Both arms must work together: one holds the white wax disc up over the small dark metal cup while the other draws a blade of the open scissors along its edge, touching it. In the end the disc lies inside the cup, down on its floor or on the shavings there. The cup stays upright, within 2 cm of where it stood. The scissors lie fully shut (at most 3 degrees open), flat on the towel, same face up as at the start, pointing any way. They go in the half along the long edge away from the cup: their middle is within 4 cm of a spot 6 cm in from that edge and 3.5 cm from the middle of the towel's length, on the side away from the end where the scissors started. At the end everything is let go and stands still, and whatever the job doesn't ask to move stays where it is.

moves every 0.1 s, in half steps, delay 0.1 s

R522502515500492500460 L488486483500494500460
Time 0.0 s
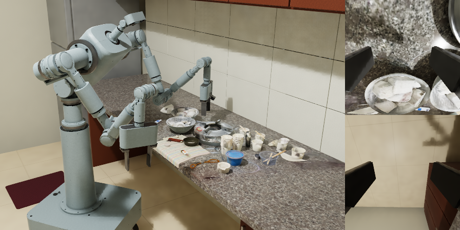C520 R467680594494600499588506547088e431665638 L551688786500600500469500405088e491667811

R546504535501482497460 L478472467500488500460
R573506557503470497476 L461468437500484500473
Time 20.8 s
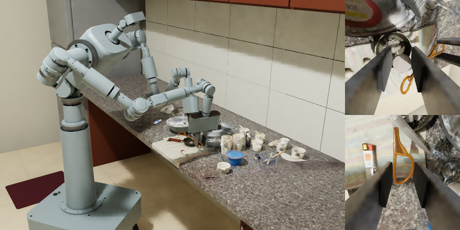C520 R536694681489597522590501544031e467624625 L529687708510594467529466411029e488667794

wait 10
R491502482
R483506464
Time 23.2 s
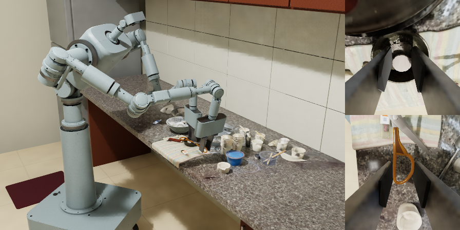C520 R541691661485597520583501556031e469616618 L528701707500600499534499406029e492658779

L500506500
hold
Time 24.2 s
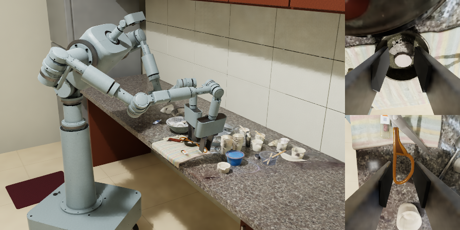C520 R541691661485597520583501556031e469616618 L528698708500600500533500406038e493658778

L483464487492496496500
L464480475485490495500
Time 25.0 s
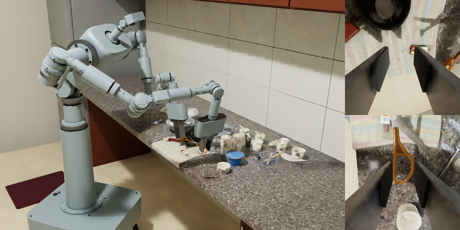C520 R541691661485597520583501556031e469616618 L509690691516596476550471419038e475666776

R492496513 L475506471490492495500e487508507
R481496526 L485504486495496498500e499504509
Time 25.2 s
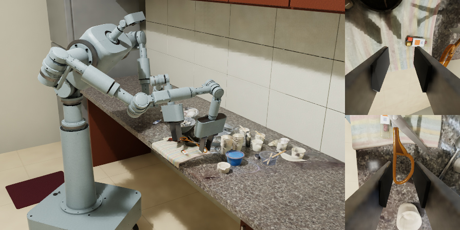C520 R540690661485597521583501556031e469617618 L507690687518595473553468421038e473667776

R470496542 L494500494
R462494554
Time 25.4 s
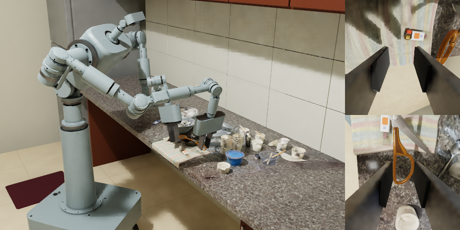C520 R539689665486597521583500556031e468618618 L505690686519594472553466422038e472668777

R461494558
R458494561
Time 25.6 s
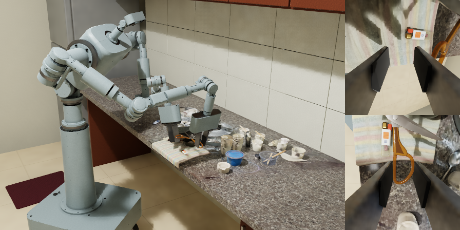C520 R534688671486597521583500556031e467622618 L505691686519594472553466422037e472668777

R465494551
R472496542
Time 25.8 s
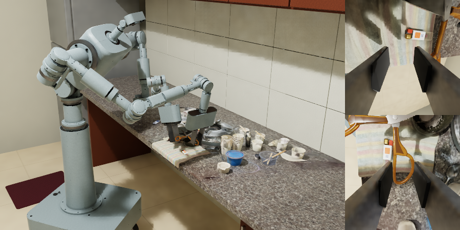C520 R530688677486597521583500556031e466625619 L505691686519594472553466422037e472668777

R482498527
R491498516e496514514
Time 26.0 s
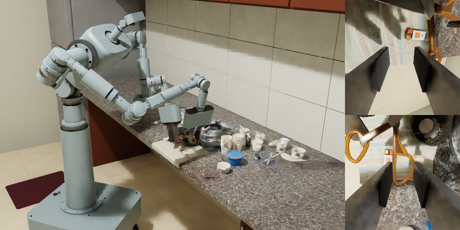C520 R527687681486597521583500556031e465626620 L505691686519594472553466422037e472668777

R496498506e498510511
R497500503
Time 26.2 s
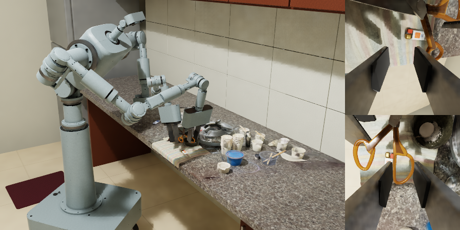C520 R526687682486597520583500556031e465628621 L505691686519594472553466422037e472668777

hold
hold
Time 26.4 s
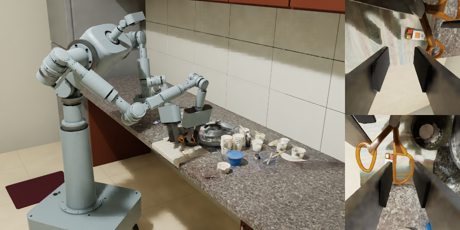C520 R526687682486597520582500557031e465628622 L505691686519594472553466422037e472668777

hold
hold
L506500504
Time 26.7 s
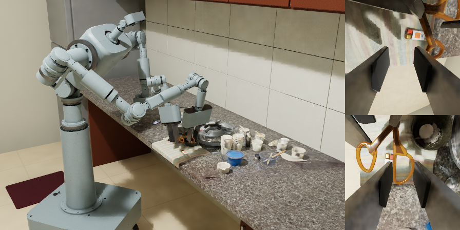C520 R526687683486597520582500557031e465628622 L505691686519594472553466422037e472668777

L511500507
L508500506
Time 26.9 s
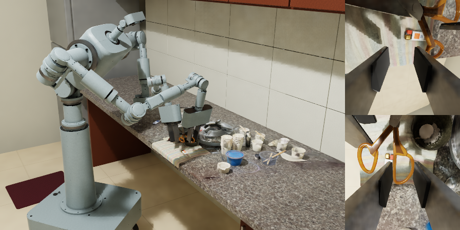C520 R526687683486597520582500557031e465628622 L506691686519594472553466422037e472668777

L505500502
hold
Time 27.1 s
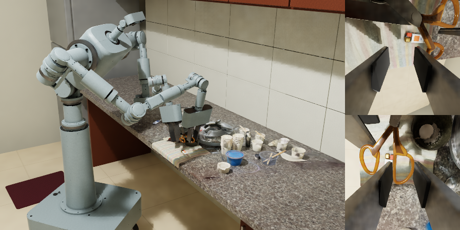C520 R526687683486597521583500556031e465628622 L507690687519594472553466423037e473668777

hold
hold
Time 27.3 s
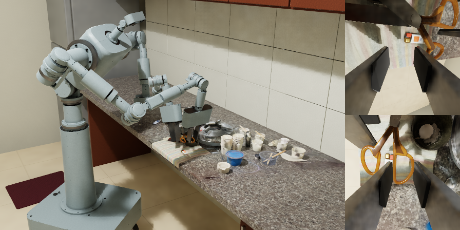C520 R526687683486597521583500557031e465628622 L507690687519594471553466423037e473668777

hold
L485482518
L472462535
R494510496495496498490 L482454557500500500500
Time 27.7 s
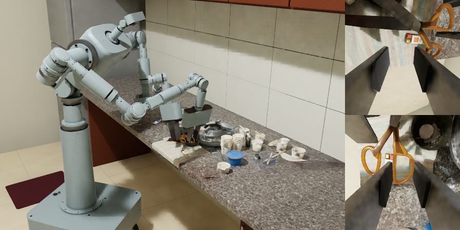C520 R526687683486597521583500557031e465628622 L506687689519594471553465423037e473668778

R487522492492494494490 L496456573503500501500
R469530502488492489490 L524470587506500504500
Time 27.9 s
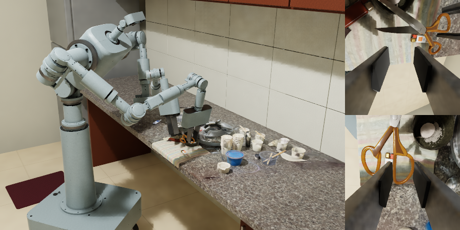C520 R525689682487598518581500558031e463630621 L503681699519594472553467422037e473669780

R453532512485488486490 L546484594506500506500
R445530519485488488490e464562519 L554486600508498506500
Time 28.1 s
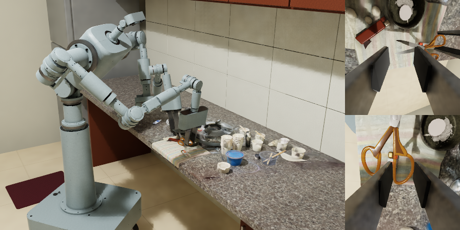C520 R522692682491599513580499560031e462633621 L506680706517595474553470421037e475669783

R442528522483488489490e459566534 L554486600508498504500
R448524527488490489490 L544488578505498502500
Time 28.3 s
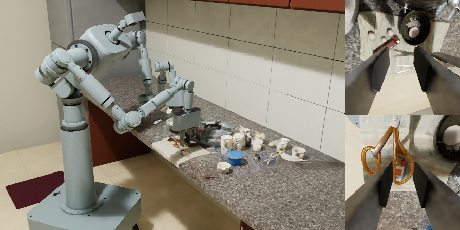C520 R516695684495600505577501564031e458639622 L512679717515596478554473420037e478669787

R457520522490492491490 L534490560503500503500
R476526511494496496490e470542530 L522494539
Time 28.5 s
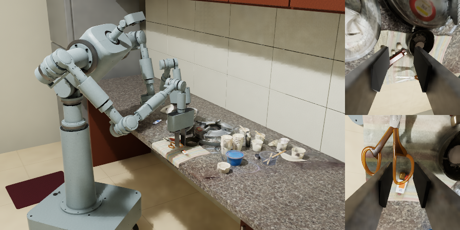C520 R511697687499600501575500567031e455644625 L516678726513597480555476420037e481669790

R493532505e468542535 L514496523503498501500
R495530504 L508498512
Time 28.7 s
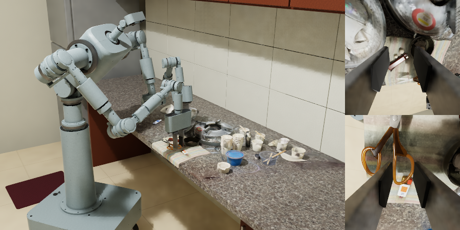C520 R509700687501600499574500567031e452648627 L519677729513597480555476420037e482669792

R496524501
R499516498
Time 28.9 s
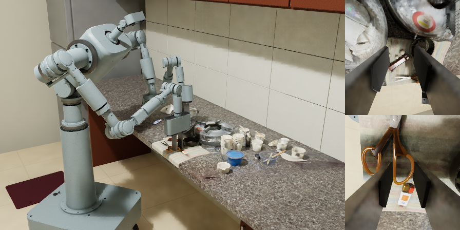C520 R508703688500600500574500567031e450650629 L519677730513597481555477420037e483669792

R499510498e483518523
Re485518524
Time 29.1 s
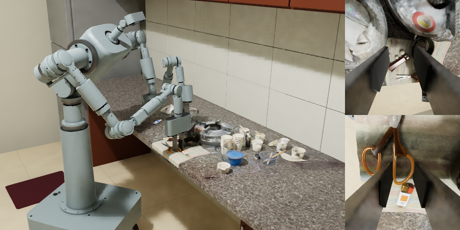C520 R509704687501600499574500567031e449651630 L519677730513597481555477420037e483669792

R498502505
hold
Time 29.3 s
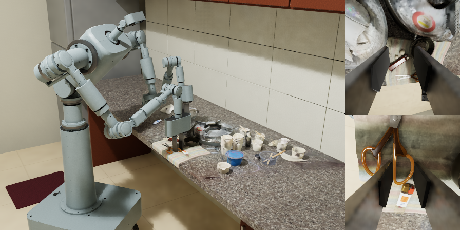C520 R509704687501600499574500568031e448652631 L519677730513597481555477420037e483669792

hold
hold
R500496500498500501514
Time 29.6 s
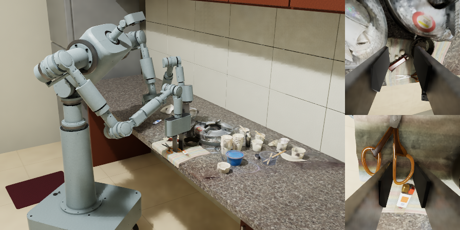C520 R509704688501600499574500568031e448652631 L519677730513597481555477420037e483669792

R500494500500500500506
R500484500
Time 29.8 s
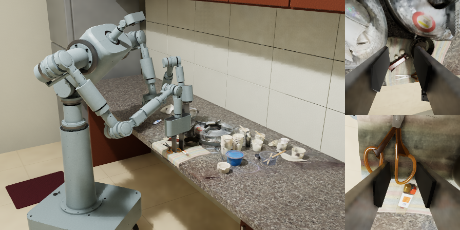C520 R509704688500600499574501568039e448652632 L519677730513597481555477420037e483669792

R500474500
R503484501e499502515
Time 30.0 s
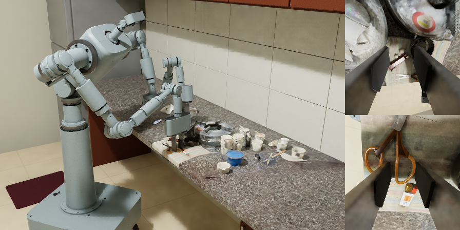C520 R508702687500600499574501568037e448652632 L519677730513597481555477420037e483669792

R503496501e495506515
hold
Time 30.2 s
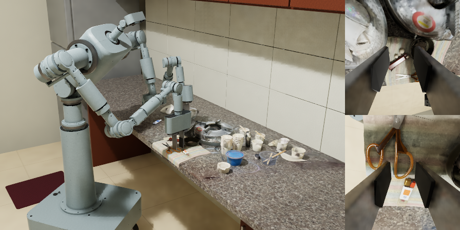C520 R509701687501600499574500567037e448652633 L519677730513597481555477420037e483669792

hold
hold
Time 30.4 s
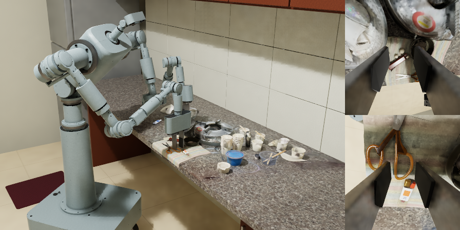C520 R509701688500600499574500567037e448652633 L519677730513597481555477420037e483669792

R489500498500514500540
R476500493500530500540
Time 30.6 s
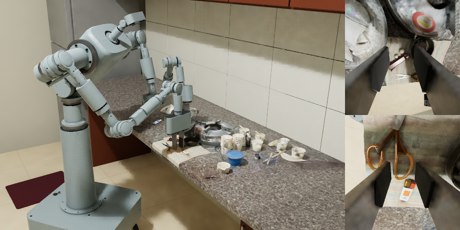C520 R508701687500600499576500566045e447653633 L519677730513597481555477420037e483669792

R472502493500518500534
R472502493500504500513
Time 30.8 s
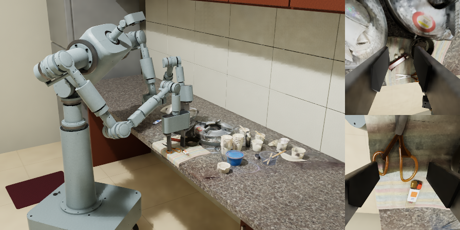C520 R505701687500600499582500557084e445656634 L519677730513597481555477420037e483669792

R486506496
R497512499
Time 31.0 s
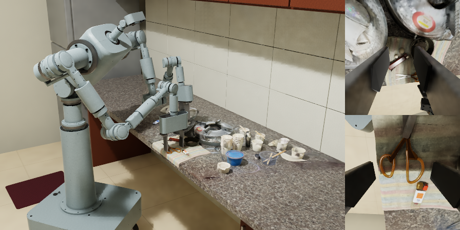C520 R503701686500600499582500557087e443657633 L519677730513597481555477420037e483669792

R500512500
R500514500e491508510
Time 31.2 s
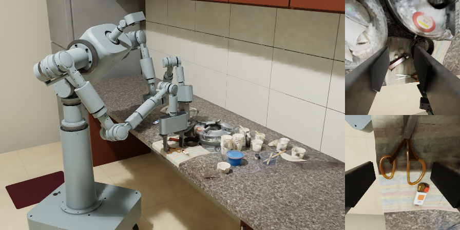C520 R503702686501600500582500557087e443657633 L519677730513597481555477420037e483669792

R500512500e491508512
R496510501
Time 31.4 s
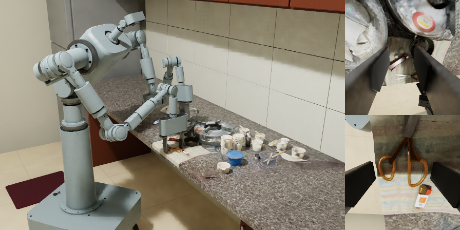C520 R503704686501600499582500557087e442658634 L519677730513597481555477420037e483669792

hold
hold
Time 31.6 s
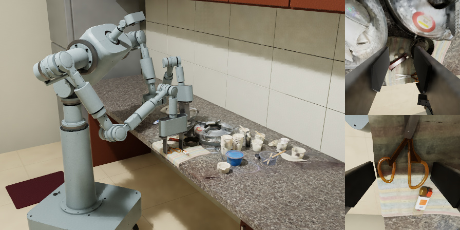C520 R503704686500600499582500557087e441658634 L519677730513597481555477420037e483669792

hold
hold
R500498500
R500498500
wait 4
R500498500500500500463
